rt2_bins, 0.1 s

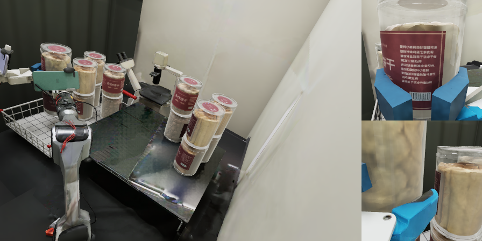R 387 254 299, 52 86 -1, 86 -52 -1, 108. L 366 253 353, 94 -31 12, -31 -95 -2, 108. Camera -252 -529 800, 84 21 -51, 39 -87 29

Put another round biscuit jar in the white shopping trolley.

0 130 138 123 128 128 131 74 131 137 122 128 128 131 74
